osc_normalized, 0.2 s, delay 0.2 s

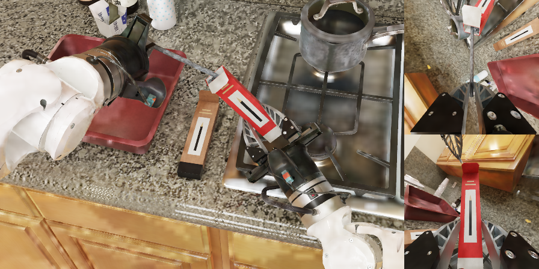R 556 -31 142, 82 53 20, 36 -76 53, 38. L 575 141 294, 84 -22 -49, -33 50 -80, 6. Camera -13 -19 839, 60 9 -79, 6 -100 -7

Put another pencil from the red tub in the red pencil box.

[0.000, 0.000, 0.000, 0.000, 0.000, 0.000, 0.45, -0.012, -0.059, 0.067, 0.164, -0.032, 0.001, 1.00]
